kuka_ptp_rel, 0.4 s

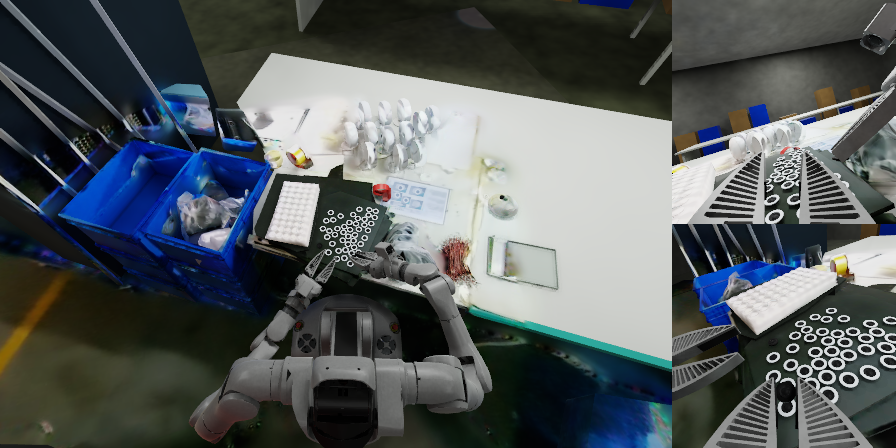R joints -85 -31 -4 -131 32 -66 27, 506 -38 135, 50 68 -54, 71 -68 -20, 21. L joints 110 35 18 -108 -5 -24 2, 498 65 155, 85 -52 8, -49 -83 -27, 39. Camera -129 -7 1376, 54 3 -84, 2 -100 -3

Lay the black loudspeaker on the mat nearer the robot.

R: PTP_REL {A1 13.48, A2 -3.37, A3 -9.91, A4 14.98, A5 1.93, A6 11.32, A7 15.10}
R: GRIP(17.5)
L: GRIP(40.6)
